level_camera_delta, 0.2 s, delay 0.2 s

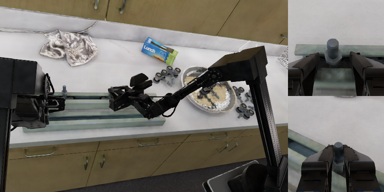R 60 619 543, -63 40 66, 72 0 69, 11. L -184 660 484, -22 52 82, 97 1 25, 40. Camera 710, 23 73 64, 96 -30 0

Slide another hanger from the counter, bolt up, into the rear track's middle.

R465503496500501499489 L501521487494499498499
